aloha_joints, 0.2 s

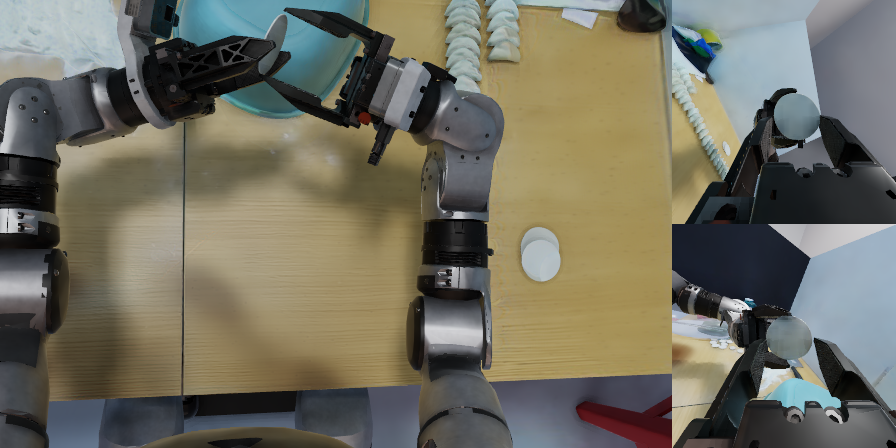R joints -42 -16 -8 28 18 -18 73, 351 -39 222, 31 93 20, 86 -36 36, 50. L joints -60 16 3 51 -66 71 -56, 350 -26 224, 19 -91 36, -25 30 92, 48. Camera 147 -3 703, 13 -15 -98, -3 -99 15
[-1.052, 0.286, 0.051, 0.898, -1.151, 1.233, -0.982, 0.59, -0.731, -0.273, -0.142, 0.486, 0.306, -0.319, 1.267, 0.61]

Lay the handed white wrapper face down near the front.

[-1.051, 0.287, 0.052, 0.896, -1.149, 1.233, -0.979, 0.57, -0.729, -0.274, -0.144, 0.483, 0.307, -0.317, 1.270, 0.80]
